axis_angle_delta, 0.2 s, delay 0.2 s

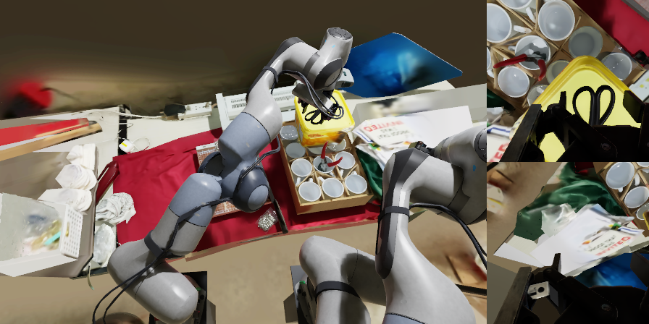R 244 -508 419, 40 -32 -86, 62 79 -1, 88. L 558 -273 254, -4 3 -100, 69 72 0, 75. Camera -123 16 1096, 51 -2 -86, -6 -100 -1

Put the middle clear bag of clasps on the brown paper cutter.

right position: 0.0 0.0 0.0
left position: -4.3 3.0 3.4; rotation: -0.62 -0.71 -0.32 4.5; gripper: 6.6
